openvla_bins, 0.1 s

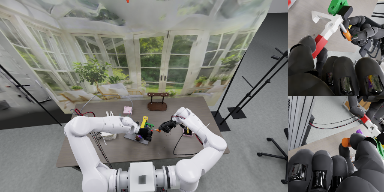R 125 287 1078, -90 24 -37, 10 -72 -69, 12, tips -12 -139 203, -1 -149 192, -10 -118 108, 4 -116 106, 15 -113 97. L 29 314 1034, 8 36 93, 95 25 -18, 13, tips -8 146 195, -1 153 180, -8 128 111, 4 125 96, 20 119 86. Camera 1268, -1 -65 -76

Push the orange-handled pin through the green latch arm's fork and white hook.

128 128 128 128 128 128 0 128 128 128 128 128 128 128 128 128 128 128 128 128 128 128 128 128 128 128 128 128 0 128 128 128 128 128 128 128 128 128 128 128 128 128 128 128
